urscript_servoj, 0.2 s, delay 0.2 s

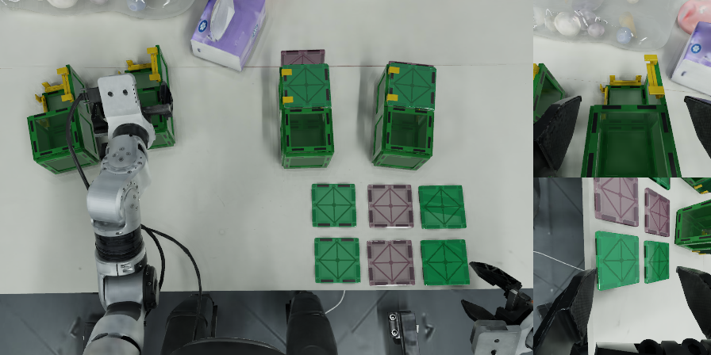R joints -26 -102 80 38 -21 -77 -39, 160 -328 74, 55 52 -66, 75 5 66, 68. L joints -46 14 13 -5 -19 69 20, 435 197 116, 87 16 -48, 18 -98 0, 85. Camera 123 -20 860, 24 1 -97, 4 -100 0
servoj([-0.4454, -1.7879, 1.3925, 0.6633, -0.3610, -1.3417, -0.6725]) # right
rq_move(53) # right
servoj([-0.8050, 0.2361, 0.2315, -0.0893, -0.3245, 1.2108, 0.3496]) # left
rq_move(3) # left

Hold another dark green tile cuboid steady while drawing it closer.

servoj([-0.4522, -1.8160, 1.4023, 0.5901, -0.2802, -1.3001, -0.5966]) # right
rq_move(0) # right
servoj([-0.7783, 0.2955, 0.2300, -0.1461, -0.3617, 1.2766, 0.2876]) # left
rq_move(0) # left
